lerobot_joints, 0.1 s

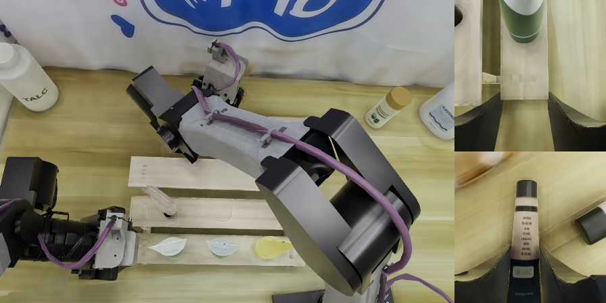R joints 38 117 72 -31 49 66, 375 -71 20, 60 -50 -63, -59 -80 8, 30. L joints -4 73 29 -50 53 95, 137 105 41, -11 -79 -61, -99 13 2, 48. Camera 89 -10 658, 31 -10 -95, -10 -99 7
{"right_j1.pos": 38.1, "right_j2.pos": 116.8, "right_j3.pos": 72.0, "right_j4.pos": -30.7, "right_j5.pos": 49.2, "right_j6.pos": 65.7, "right_grip.pos": 34, "left_j1.pos": -4.3, "left_j2.pos": 73.1, "left_j3.pos": 28.6, "left_j4.pos": -50.3, "left_j5.pos": 52.7, "left_j6.pos": 94.8, "left_grip.pos": 56}

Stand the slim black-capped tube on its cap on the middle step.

{"right_j1.pos": 37.0, "right_j2.pos": 110.8, "right_j3.pos": 74.3, "right_j4.pos": -38.3, "right_j5.pos": 44.6, "right_j6.pos": 66.1, "right_grip.pos": 11, "left_j1.pos": -4.3, "left_j2.pos": 73.1, "left_j3.pos": 28.6, "left_j4.pos": -50.3, "left_j5.pos": 52.7, "left_j6.pos": 94.8, "left_grip.pos": 41}
